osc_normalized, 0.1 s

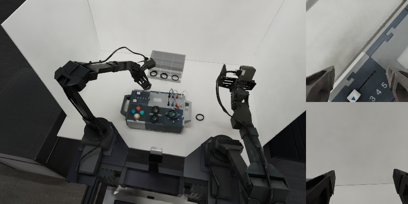R 293 -285 373, 100 4 -3, 4 -100 -6, 67. L 322 124 158, 28 -30 -91, -75 -66 -1, 61. Camera -340 -30 976, 55 9 -83, 16 -99 0

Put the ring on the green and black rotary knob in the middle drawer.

[0.000, 0.000, 0.000, 0.000, 0.000, 0.000, -1.00, -0.079, -0.022, 0.004, -0.003, -0.001, -0.034, -0.82]
